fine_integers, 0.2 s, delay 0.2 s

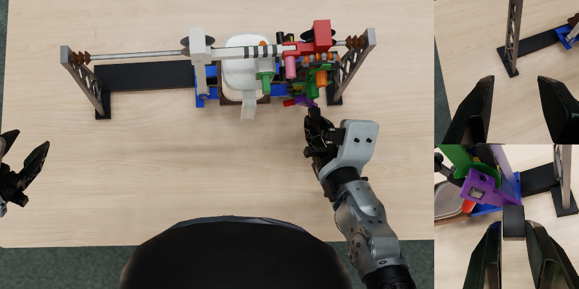R 286 -132 73, 86 25 -45, 7 -92 -38, 17. L 223 265 200, 76 -31 -57, -36 -93 2, 38. Camera 109 20 821, 18 0 -98, 2 -100 0
28608,-13152,7256,-23897,1930,-13857,1742,22288,26526,19971,25894,-4709,13441,3813

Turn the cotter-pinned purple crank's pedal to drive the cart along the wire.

28483,-12352,6598,-23929,1934,-13803,0,22282,26509,19963,25892,-4708,13439,3906
